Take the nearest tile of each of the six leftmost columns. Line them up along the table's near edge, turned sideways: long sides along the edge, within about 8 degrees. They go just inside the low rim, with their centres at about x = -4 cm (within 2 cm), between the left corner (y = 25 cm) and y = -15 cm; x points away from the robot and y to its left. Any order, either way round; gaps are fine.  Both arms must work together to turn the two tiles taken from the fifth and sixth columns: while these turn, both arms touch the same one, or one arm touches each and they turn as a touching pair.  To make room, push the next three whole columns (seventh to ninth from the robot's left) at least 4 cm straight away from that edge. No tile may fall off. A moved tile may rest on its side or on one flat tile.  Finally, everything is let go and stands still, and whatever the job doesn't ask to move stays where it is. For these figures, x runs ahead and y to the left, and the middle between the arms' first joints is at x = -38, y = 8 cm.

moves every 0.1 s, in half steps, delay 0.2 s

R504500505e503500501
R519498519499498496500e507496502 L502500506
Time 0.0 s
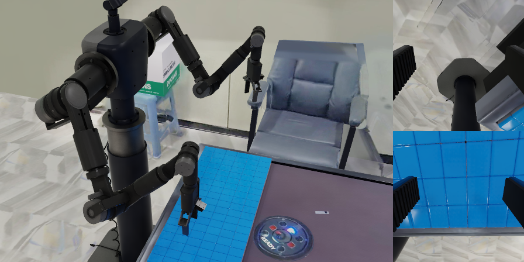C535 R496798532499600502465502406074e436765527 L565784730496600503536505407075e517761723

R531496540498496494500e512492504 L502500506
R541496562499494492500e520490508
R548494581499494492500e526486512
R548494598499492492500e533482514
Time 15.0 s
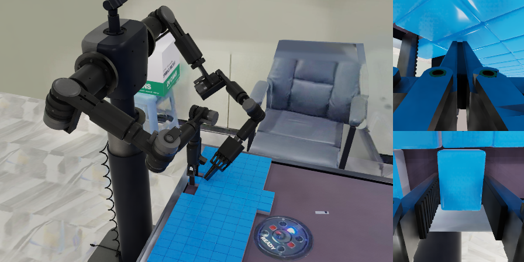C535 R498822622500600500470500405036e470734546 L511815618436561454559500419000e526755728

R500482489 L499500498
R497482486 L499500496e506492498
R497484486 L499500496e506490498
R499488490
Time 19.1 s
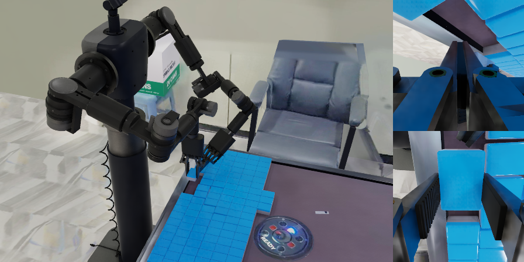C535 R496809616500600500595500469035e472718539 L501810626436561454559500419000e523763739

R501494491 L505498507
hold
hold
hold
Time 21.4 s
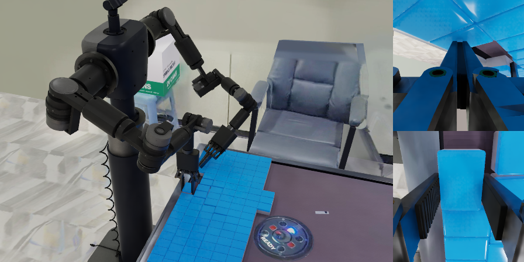C535 R492819604500600500595500470036e466720528 L504815639436561453559500419000e523766750

R496508501500498500509 L492500477
R500500500 L500500500
R500500500 L500500500
L505508496
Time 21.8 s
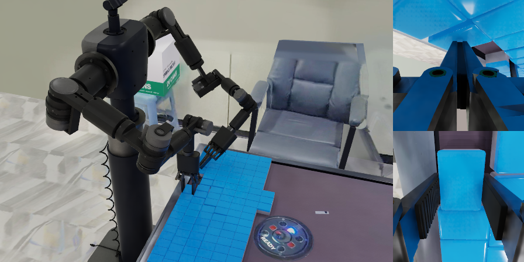C535 R492821603500600500595500470036e466721528 L504815637436561453559500419000e523766749

L498500494
L497502499
L500502500
hold
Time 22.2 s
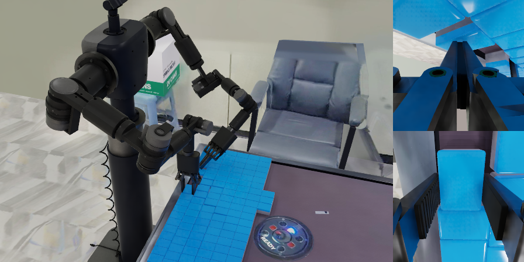C535 R492821603500600500595500470036e466721528 L504815637436561453559500419000e523765748

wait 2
R500500500500500500514 L494500489
R500500500500500500507 L490500478
L488500472
R500498500 L488502472
L491502482
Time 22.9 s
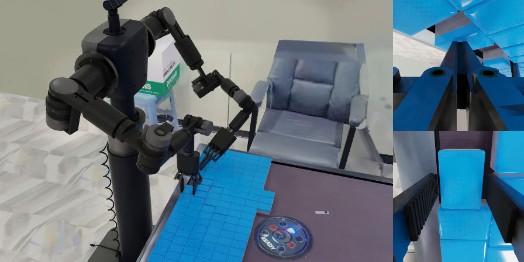C535 R492821603500600500595500470044e466721528 L503815634436561453559500419000e522765747

L500500500
L500500500
L500504494
hold
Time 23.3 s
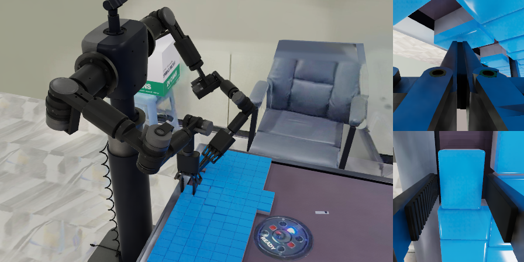C535 R492821603500600500595500470044e466721528 L502815631436561453559500419000e522765744

hold
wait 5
R500480500 L505488502
R501458502 L508476506
R508468512 L512480504
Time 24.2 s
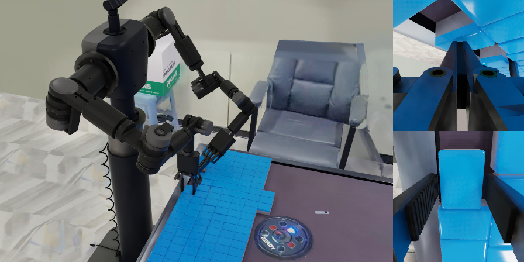C535 R492820603500600500596500471044e466721528 L502815631436561453559500419000e522765744

R512486521 L516488503
R510496528 L513492502
R508496527 L513492502
R507496525 L513494502
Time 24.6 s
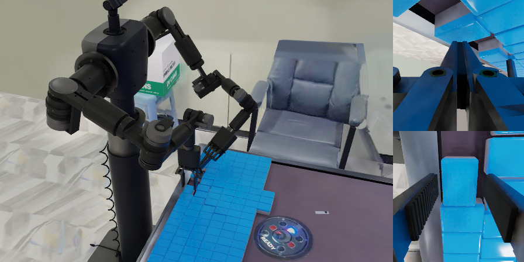C535 R494816606500600500596500471044e467718530 L504812632436561454558500419000e524764744

R508496523 L511494500
R507496521 L509494501
R507498519 L509496501
R506498517 L508496499
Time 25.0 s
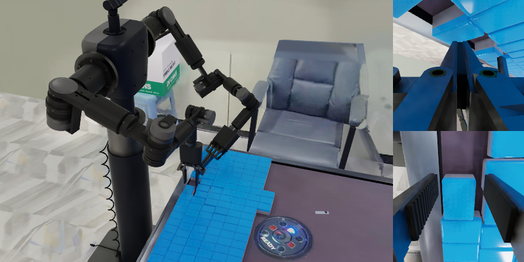C535 R495815611501600500596500471044e470719534 L506810632436561454558500419000e525762743

R505498515 L506496500
R505498513 L506496500
R502496512500502500512 L508496499
R501494510500502500512 L511496500
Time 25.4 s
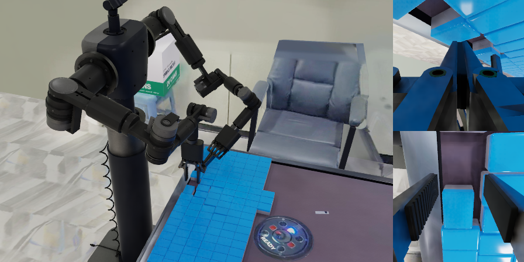C535 R497814614501600500596500471044e471719537 L508810632436561454559500419000e525761743

R503494508500500500509 L509496501
R502494506 L508496499
R502496506 L508496499
R504496505 L506496500
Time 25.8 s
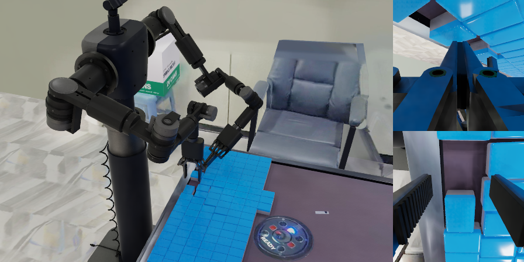C535 R497814616500600500595500470054e472719539 L510809633436561454559500419000e526761743

R502496506 L506496500
R501496504 L506498500
R501496504 L506498500
R501496504 L504498499
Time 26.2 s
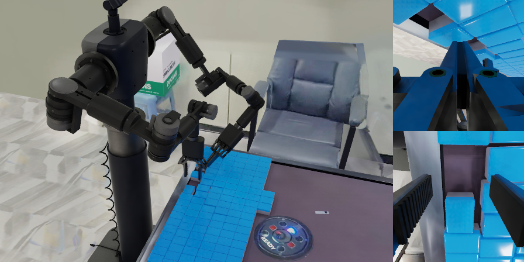C535 R497813617500600500595500470054e473718540 L512809633436562454559500419000e527760743

R502496506 L504498499
R501498504 L504498501
R501498504 L506496500
R501498504 L506496498
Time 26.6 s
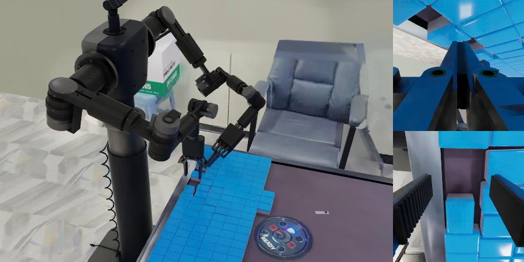C535 R497812618500600500595500470054e473718541 L513809633436562454559500419000e527759742

R501496504 L504498499
R501496504 L504498501
R503496503 L504498501
R503498503 L504498499
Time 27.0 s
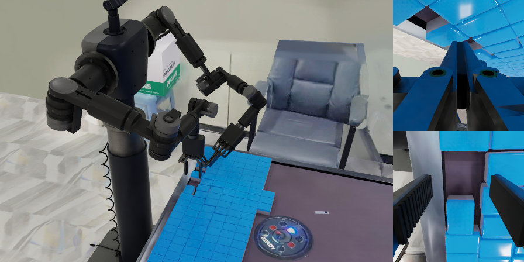C535 R497812618500600500595500470054e473718541 L513808633436562454559500419000e528759742

L502498499
R501498502500544500500
R500498500500590500500
R498500501500598500500
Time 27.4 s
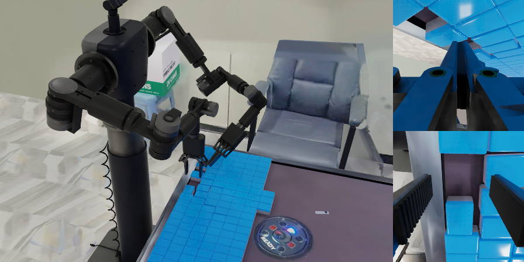C535 R498811619500600500595500470054e474718542 L514808633436562454559500419000e528758742

R499502503500598500500
R499502503500598500500
R499500503501598502500
R499500503503598501500
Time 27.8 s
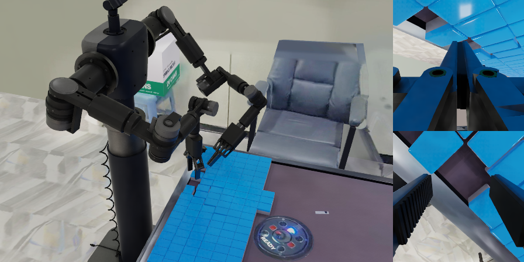C535 R498811619500600500541499409054e473721542 L514808633436562454559500419000e528758742

R500500500500600500500
R498502501500552500500
R499500503502506499500
hold
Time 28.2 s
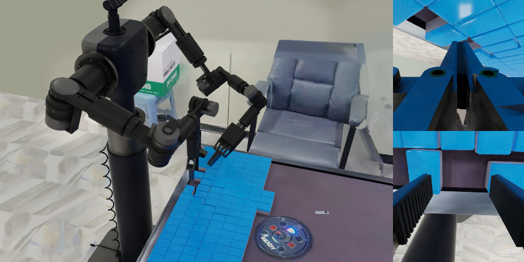C535 R498811619500600499473499404054e472726543 L514808633436562454559500419000e528758742

hold
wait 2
R504506511 L501504497
R506512521 L501506496
R502508516 L499504498
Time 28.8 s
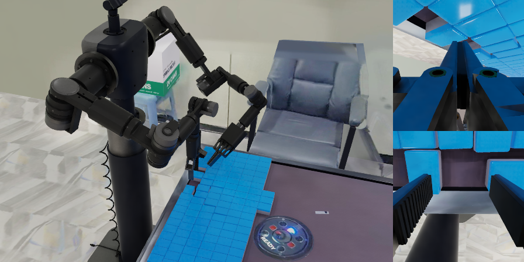C535 R498811619500600500470500405054e471726543 L514808633436561454559500419000e528758742

R502508518500502500500 L499504498
R504512522 L499506498
R502508516 L499506498
R502508516 L499506498
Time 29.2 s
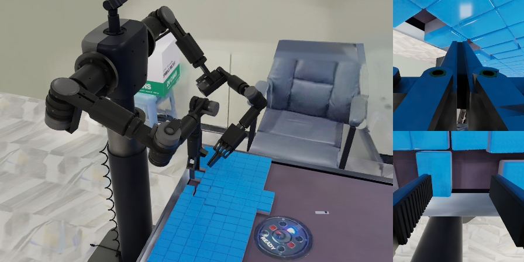C535 R499813623500600500469500405054e472728546 L514809632436561454559500419000e528758741

R506512521 L499506496
R502510518 L499504498
R502508518 L499506498
R504512522498502501500 L501508496
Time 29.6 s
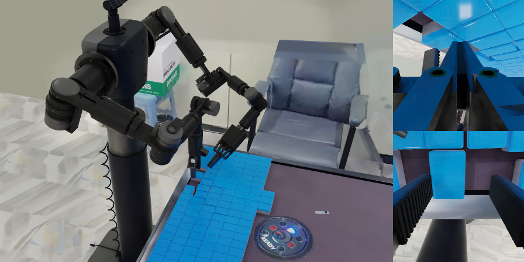C535 R500815627500600500469500405054e473729550 L514810632436561454559500419000e528758740

R501508515 L499504498
R498510507 L499504498
R501516502 L501508496
R500520500 L501508496
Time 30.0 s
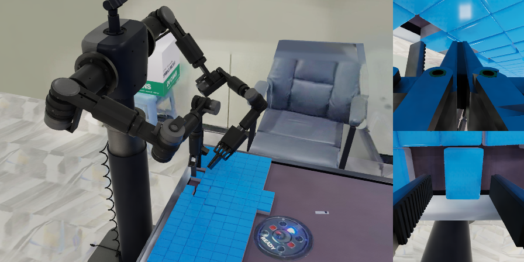C535 R501816630500600499469499405054e474730554 L514811631436561454559500419000e527758740

R500518500 L499508496
R498514501500500500488 L499508496
R497512499500500500488 L499508496
R499508498501500502475 L499508496
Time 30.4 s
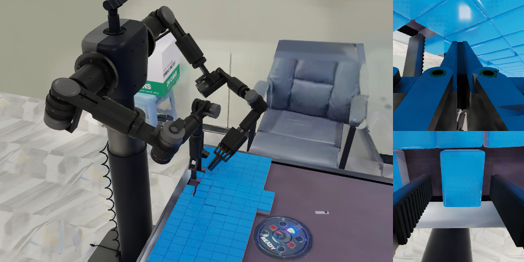C535 R501820630500600499468499405052e473732554 L515812630436561453559500419000e527758739

R500504500501500502485 L499510496
R500490500500500500491 L499506496
R499480498500500500491 L497502497
R501484497500500500491 L499500496
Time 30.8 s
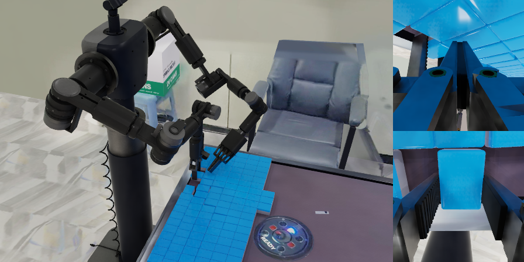C535 R501821630499600499468499405036e473732554 L514814629436561453559500419000e527758738

R502484499 L499502498
R500480500 L499502498
R500480500e499500498 L499502496
R500484500499498498490e499502498 L499500496
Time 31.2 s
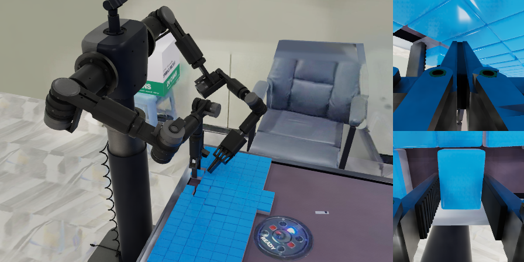C535 R501818630499600499469499405036e474731554 L514814629436561453559500419000e526758737

R499484503 L499500496
R500486500
R501490502502498499490
R500486500 L489494504
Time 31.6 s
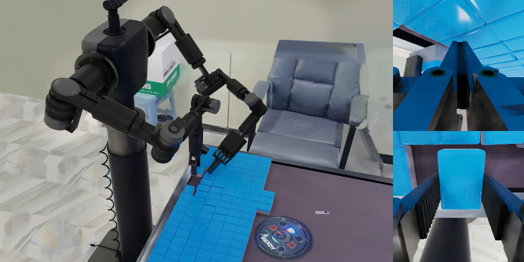C535 R500815630500600499470499405036e474730554 L514814628436561453559500419000e526759737

R501480497 L477484506
R502480499 L477484508
R502484499 L482488509
R502492499 L491494503
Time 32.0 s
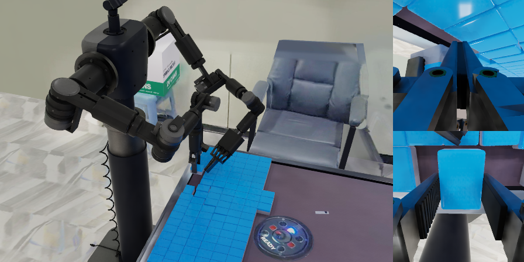C535 R500811630500600500470500404036e474729553 L511812628436561453559500419000e526760738

L496500501
hold
hold
hold
